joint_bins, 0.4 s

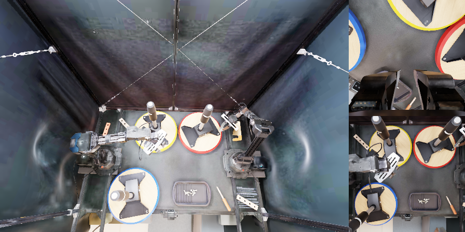R joints -95 17 31 40 94 -156, 223 -349 96, -55 69 -46, -76 -65 -7, 0. L joints 8 -2 -4 -5 83 -134, 32 70 274, -5 -23 -97, 78 -62 11, 19. Camera -217 9 1240, 43 -1 -90, 2 -100 2

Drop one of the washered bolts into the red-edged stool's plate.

128 128 128 128 128 128 78 128 128 128 128 128 128 77
